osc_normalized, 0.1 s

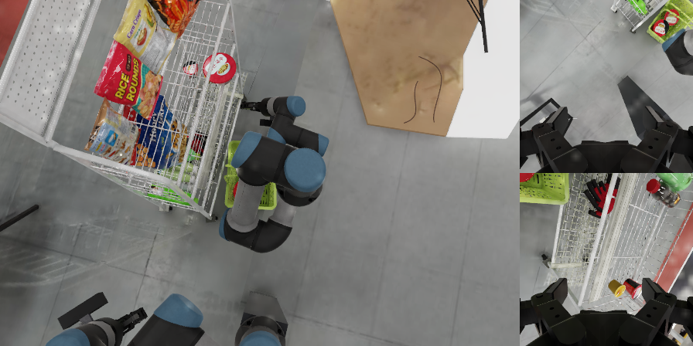R 255 -581 -327, 65 -11 -75, 74 30 60, 85. L 330 246 296, 0 0 -100, -68 -74 0, 85. Camera 61 18 1297, 5 -20 -98, -97 -25 0

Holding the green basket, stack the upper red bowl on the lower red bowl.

[0.046, -0.041, 0.150, 0.067, -0.129, -0.108, -1.00, 0.000, 0.000, 0.000, 0.000, 0.000, 0.000, -1.00]
